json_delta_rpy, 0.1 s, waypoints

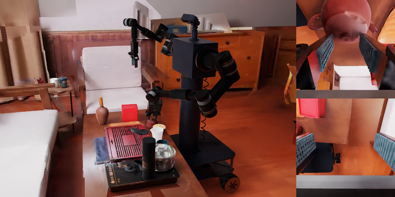R 287 -438 389, 1 4 -100, -6 -100 -4, 84. L 268 -85 77, -11 -57 -82, 98 -18 0, 40. Camera 945 1679 919, -32 -88 -34, -94 34 0

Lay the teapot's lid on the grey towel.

{"right": {"position": {"x": 0.2, "y": 0.3, "z": 0.0}, "rotation": {"roll": 0.0, "pitch": 0.0, "yaw": 0.1}}, "left": {"position": {"x": -0.5, "y": 0.8, "z": 0.5}, "rotation": {"roll": 0.0, "pitch": 0.0, "yaw": -0.1}, "grip": 0.04}}
